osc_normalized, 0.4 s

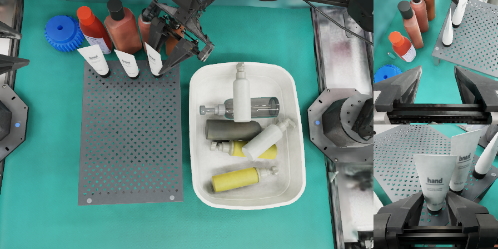R 100 28 182, -70 58 -42, 64 77 0, 28. L 80 261 278, 26 -68 -68, -93 -36 0, 46. Camera -127 -8 691, 18 -5 -98, 0 -100 5

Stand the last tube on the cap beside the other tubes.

[-0.001, 0.001, -0.001, 0.000, 0.000, 0.000, 0.99, 0.000, 0.000, 0.000, 0.000, 0.000, 0.000, -0.42]
